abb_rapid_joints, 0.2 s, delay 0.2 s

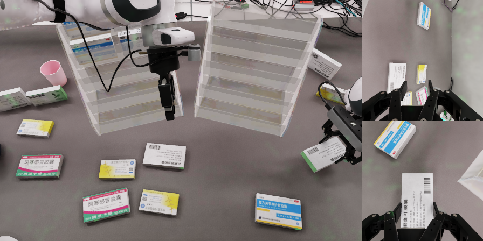R joints -28 -12 46 -166 46 147 -137, 294 -419 76, -11 24 -96, 92 39 -1, 67. L joints -20 35 -26 -87 -16 94 47, 348 51 221, -64 -8 -76, -77 1 64, 50. Camera -23 2 799, 52 3 -86, 0 -100 -4
T_ROB_R: MoveAbsJ [-28.4,-11.9,45.6,-166.1,46.3,146.8,-136.8], vmax, fine, tool0;
T_ROB_R: g_MoveTo 67.2;
T_ROB_L: MoveAbsJ [-19.8,34.6,-26.5,-87.3,-16.3,93.6,47.5], vmax, fine, tool0;
T_ROB_L: g_MoveTo 50.5;

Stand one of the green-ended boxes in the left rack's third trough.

T_ROB_R: MoveAbsJ [-21.0,-16.1,50.7,-162.9,49.5,143.5,-125.1], vmax, fine, tool0;
T_ROB_R: g_MoveTo 67.5;
T_ROB_L: g_MoveTo 50.1;
